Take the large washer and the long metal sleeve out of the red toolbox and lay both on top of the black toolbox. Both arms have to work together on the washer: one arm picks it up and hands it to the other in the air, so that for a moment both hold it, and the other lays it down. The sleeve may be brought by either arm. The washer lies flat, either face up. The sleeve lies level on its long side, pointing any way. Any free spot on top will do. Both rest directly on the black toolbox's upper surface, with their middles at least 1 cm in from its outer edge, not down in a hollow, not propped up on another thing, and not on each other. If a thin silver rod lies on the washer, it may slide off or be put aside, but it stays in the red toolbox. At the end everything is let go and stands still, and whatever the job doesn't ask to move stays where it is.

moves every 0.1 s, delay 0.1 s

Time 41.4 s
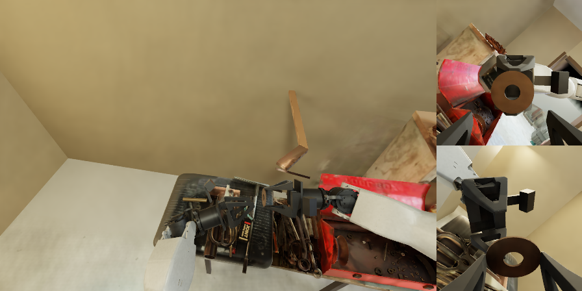C546 R528637332400504504500433574051e649596252 L522640330594477526501426433069e459652208 E500547

L509498503
L505499506
L507498505
L505500503e491502506
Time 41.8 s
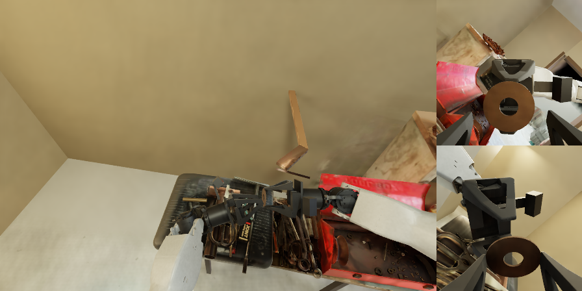C546 R528637332400504504500433574051e649596252 L526638331594478526501426433069e458652210 E500547

L505500502e488502505
L505500500
L502501503
L505499503
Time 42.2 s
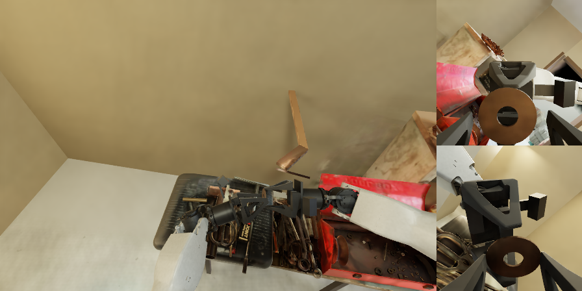C546 R528637332400504504500433574051e649596252 L530637331594477525500426433069e456652212 E500547

L505500502e493502505
L502500502e492502504
hold
L497502500
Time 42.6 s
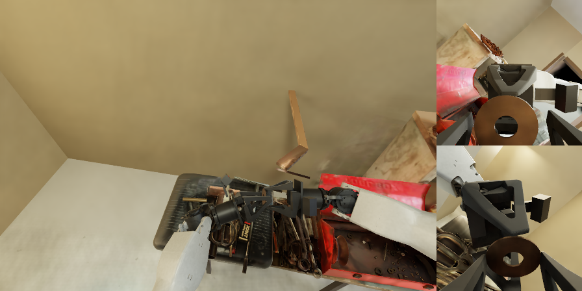C546 R528637332400504504500433574051e649596252 L532637332594477525500426433069e455652213 E500547

L498502500
hold
hold
L499502500
L499502500
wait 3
L500501500500500500471
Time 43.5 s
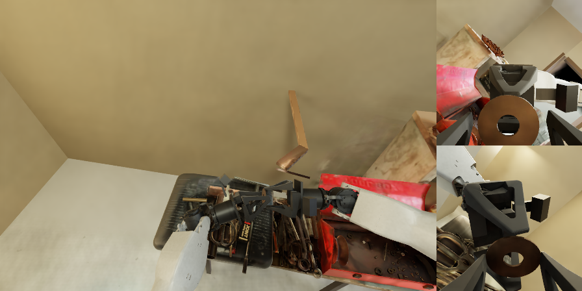C546 R528637332400504504500433574051e649596252 L531637332594477525500426433069e455652213 E500547

L500501500500500500471
L500501500500501500484
L500501500500501500490
L500501499500501500490
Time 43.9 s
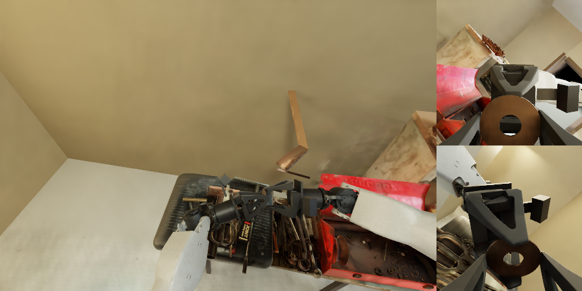C546 R528637332400504504500433574051e649596252 L531637332594477525500426433051e455652213 E500547

L500501499500500500490
hold
L500502500
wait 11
R500501500500500500514
R500501500500500500514
R501502500500500500511
R501502500 L501502499
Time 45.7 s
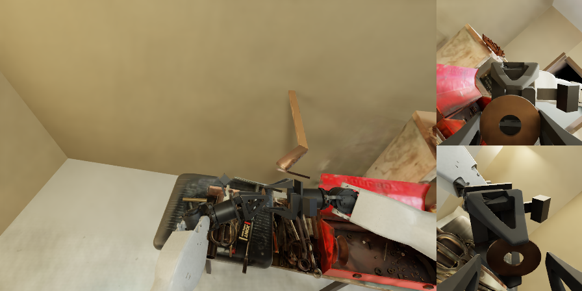C546 R528637332400504504500433574063e649596252 L531637332594477525500426433051e455652213 E500547

hold
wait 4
R511501500 L489502501
R521501500 L478502501
R539501500 L465507501501502507490
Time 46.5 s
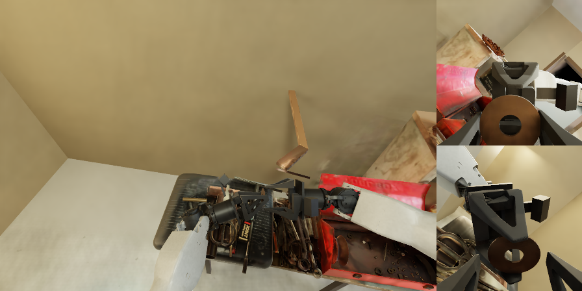C546 R532637331400504503500433574063e651594250 L528637333594477525500426433051e451652213 E500547

R551501500 L458512500503503514490
R554501500 L456513498505504520490e434492511
R552502500e507513464 L456512499506505523490e428487515
R539501499e498532460 L454513499507506527490e424481518
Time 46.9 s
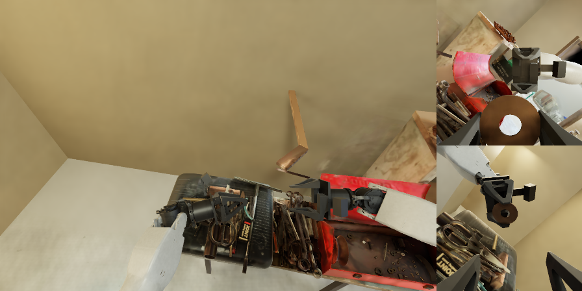C546 R551636331400507504498432574063e655590245 L512642332598496521512429430051e434649216 E500547

R534502497e492543457 L451516498507507530490e421475519
R527511490e491541461 L446518498507507532490e419469520
R524514489e491537464 L441519498508507534490e418463520
R521511491e492532469 L438519498508507536490e417457521
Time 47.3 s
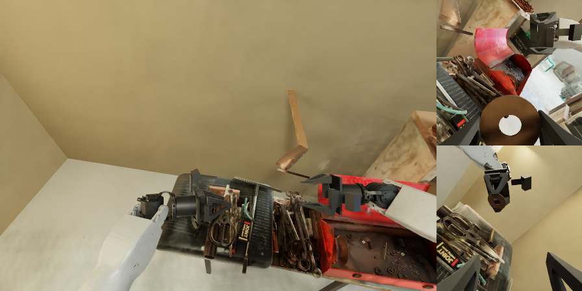C546 R555634333400506504499432573063e656593240 L502646332597519515524438425051e416644220 E500547

R518508494e493526474 L436520499509508537490e418451521
R513509495e493522480 L434522499509508539490e421447522
R507511493e494518485 L432523499509508540490e426443522
R500511494 L435528500510508541490e434444522
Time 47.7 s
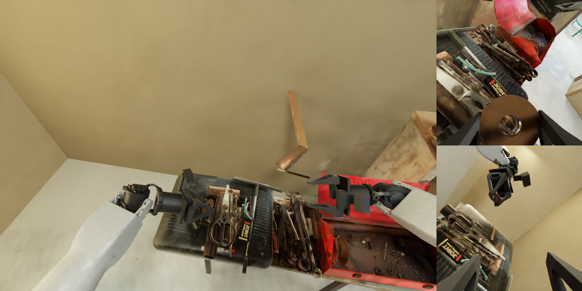C546 R560633332400505504500431573063e654599234 L486652330586550510536455419051e395631226 E500547

R497509495 L438533501510508541490e443447523
R498504499 L445539502510508541490e456454523
R499503500e495511495 L453541504509508538490e469464523
R499502500e493514494 L466537506508506531490e484478521
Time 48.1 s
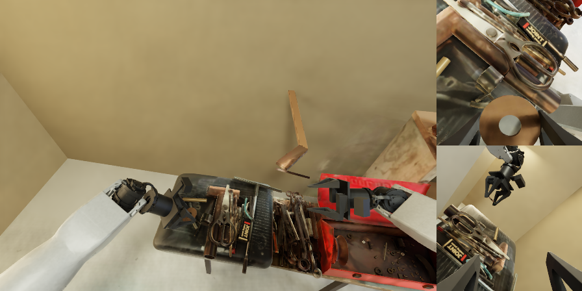C546 R560635331400506503498432573063e653602232 L469667329554584509542483411051e382619233 E500547

R497504499 L479531509507504524490
R497508496 L492532505504503514490
R500503499 L496534504502502509490
R502499502 L496531504501501504490
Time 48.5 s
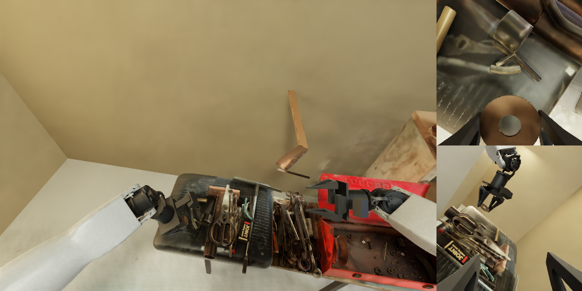C546 R559636330400504504500433574063e652604231 L464678330533593513539499408051e379615238 E500547

R502499502e492514494 L499526502
Re493514494 L501514501
R497505497 L501505501
R498507496
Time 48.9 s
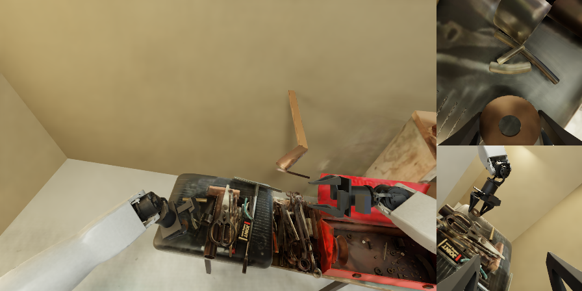C546 R559636330400504504500433574063e650606230 L463686330531594513539500408051e382617238 E500547

R502499502
R503496504
R501499502
hold
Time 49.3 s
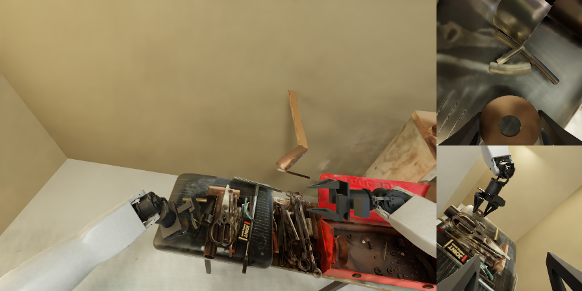C546 R559636330400505504500433574063e650607229 L463686330531594513539500408051e382617238 E500547

R499502500
R500502500
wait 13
L500503500
L500504500
L500505500
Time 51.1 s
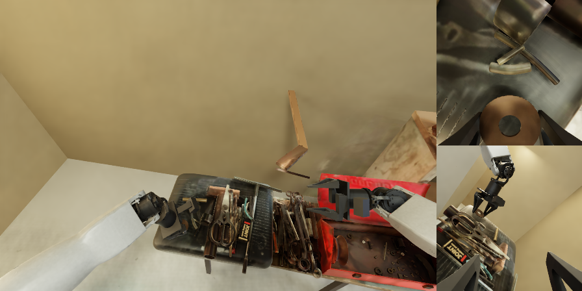C546 R559636331400505504500433574063e650607229 L463686330532594513539500408051e382617238 E500547

L499506500
L500506500
L500506500
L500506500
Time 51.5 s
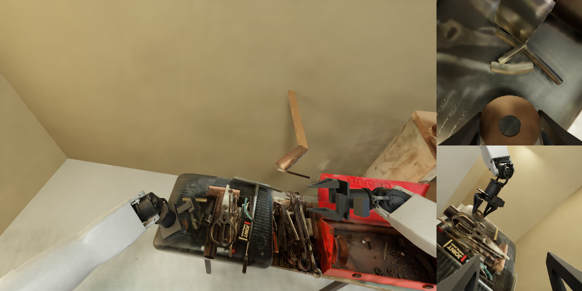C546 R559636331400505504500433574063e650607229 L463688331532594514539500408051e382617238 E500547

L500506500
L501506499
L501505500
L500505500
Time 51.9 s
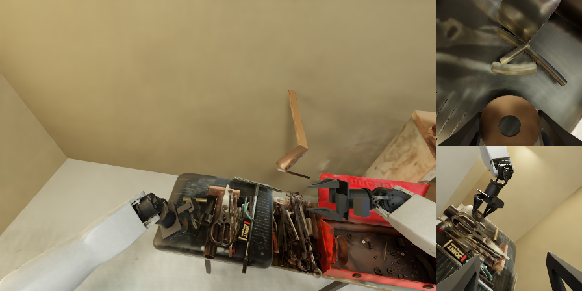C546 R559636331400505504500433574063e650607229 L463688331532594514539500408051e382618238 E500547

L500505500
L500505500
L500506499
L500506499
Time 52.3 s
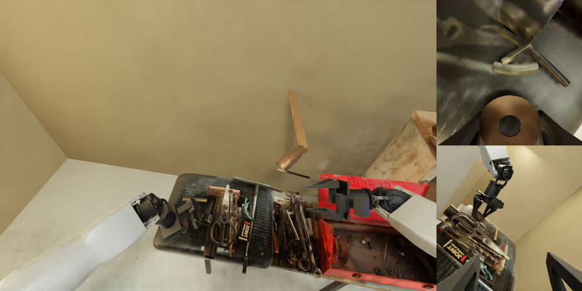C546 R559636331400505504500433574063e650607229 L463689331532594514539501408051e383618238 E500547

L500506499e498499503
L500505500e498499503
L500500500
L500500500
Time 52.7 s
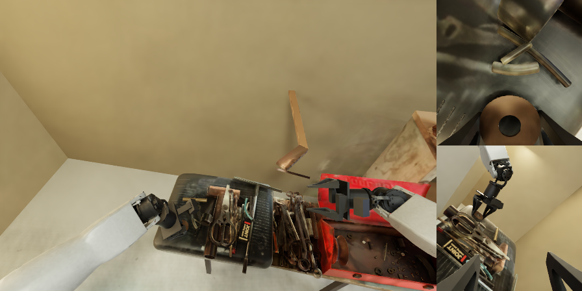C546 R559636331400505504500433574063e650607229 L463690331532594514539501408051e382617238 E500547

hold
L500502499
L500502499500500500516
L500502499500500500516
L500502500500500500512
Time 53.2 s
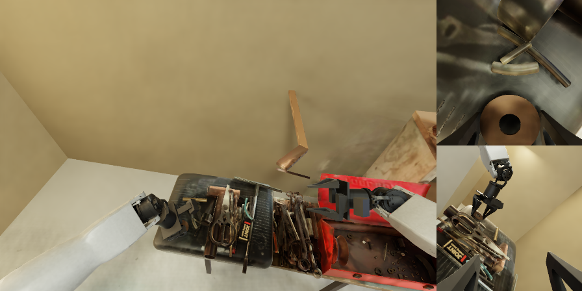C546 R559636331400505504500433574063e650607229 L463690331532594514539501408064e382617238 E500547

hold
hold
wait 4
L500490500
L500480500
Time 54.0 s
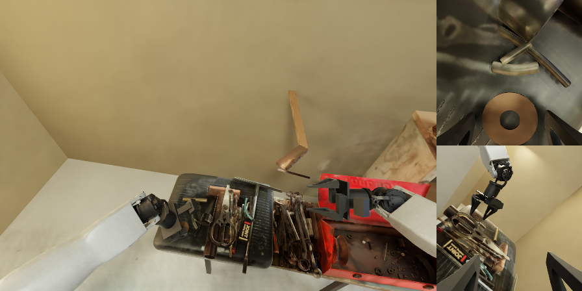C546 R559636331400505504500433574063e650607229 L463690331531594514539500408065e381616239 E500547

L501464500
L498452502
L497446505
L498449504
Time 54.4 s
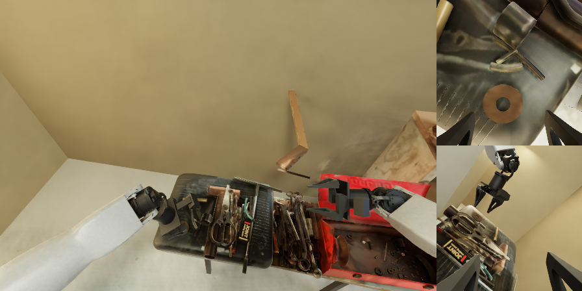C546 R559636331400505504500433574063e650607229 L463673331532594513539500408065e378611241 E500547

L499463501
L497469502e474448526
L495476505e481461519
L494480507e487472513
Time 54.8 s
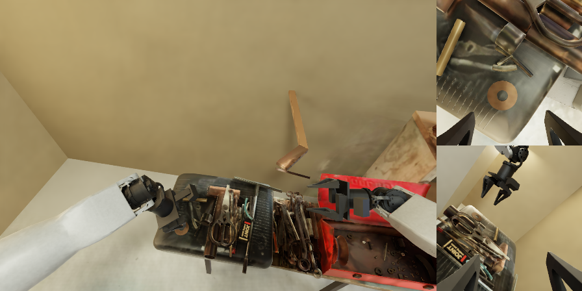C546 R559636331400505504500433574063e650607229 L465665329533594512538499408065e372602245 E500547

L494486507e492484507
L496493506
hold
hold
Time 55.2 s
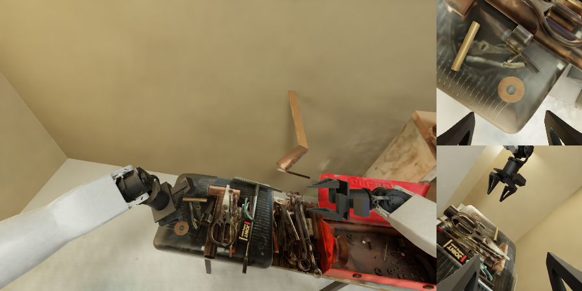C546 R559636331400505504500433574063e650607229 L462660332532594514539501408065e369595248 E500547

L501502499
hold
hold
hold
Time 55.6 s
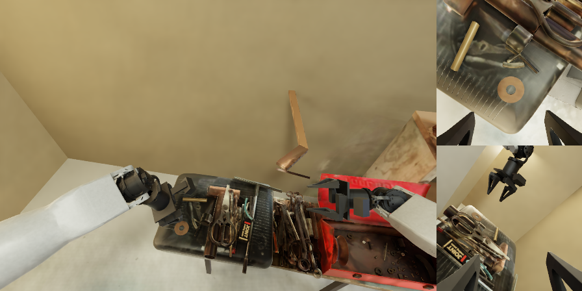C546 R559636331400505504500433574063e650607229 L463660332532594514539501408065e369595248 E500547

hold
hold
hold
hold
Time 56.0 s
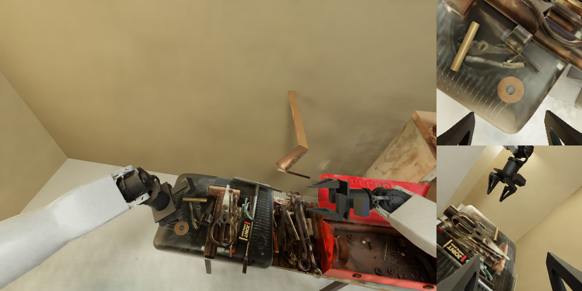C546 R559636331400505504500433574063e650607229 L463660332532594514539501408065e369595248 E500547

hold
hold
hold
hold
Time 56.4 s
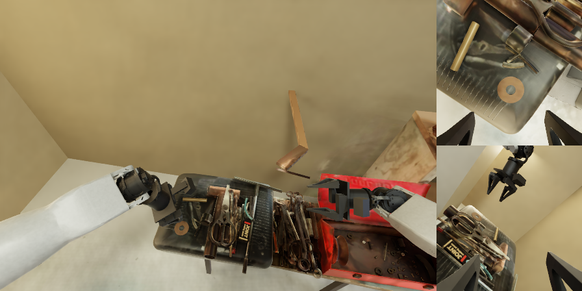C546 R559636331400505504500433574063e650607229 L463660332532594514539501408065e369595248 E500547

done
